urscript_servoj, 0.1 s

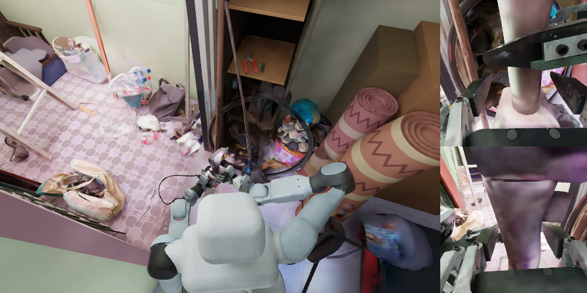R joints 25 41 -101 123 68 25 34, 453 38 455, 67 72 -18, 73 -68 -1, 62. L joints 81 -87 -29 -116 0 9 41, 454 13 410, 73 -68 -7, -68 -73 0, 79. Camera -81 24 1535, 52 -3 -85, -7 -100 -1
servoj([0.4348, 0.7235, -1.7607, 2.1537, 1.1798, 0.4449, 0.5852]) # right
rq_move(100) # right
servoj([1.4190, -1.5125, -0.5138, -2.0216, 0.0045, 0.1511, 0.7117]) # left
rq_move(56) # left

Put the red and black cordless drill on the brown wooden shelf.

servoj([0.4366, 0.7152, -1.7614, 2.1431, 1.1840, 0.4500, 0.5658]) # right
rq_move(202) # right
rq_move(53) # left
